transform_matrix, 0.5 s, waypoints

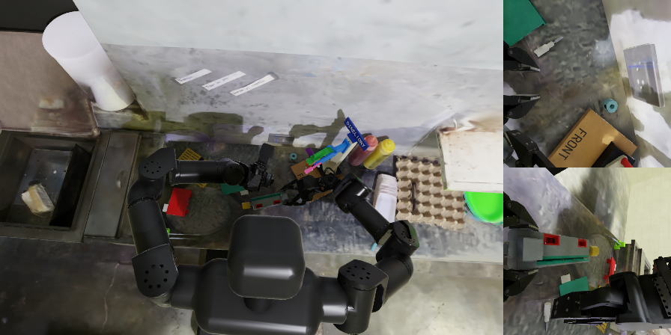R 354 -96 86, -25 83 -50, 96 29 0, 48. L 428 -16 108, 32 -25 -91, -33 -93 14, 29. Camera 37 29 1284, 34 2 -94, 8 -100 1
right matrix: -0.149 0.956 -0.254 0.354 0.482 0.295 0.825 -0.096 0.863 0.000 -0.505 0.086; gripper: 0.048
left matrix: 0.888 -0.330 0.321 0.428 -0.258 -0.934 -0.247 -0.016 0.381 0.136 -0.914 0.108; gripper: 0.029

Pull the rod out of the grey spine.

right matrix: -0.150 0.956 -0.254 0.354 0.481 0.295 0.826 -0.096 0.864 0.001 -0.503 0.086; gripper: 0.003
left matrix: 0.452 -0.881 0.139 0.335 -0.814 -0.471 -0.339 0.028 0.364 0.040 -0.930 0.128; gripper: 0.030
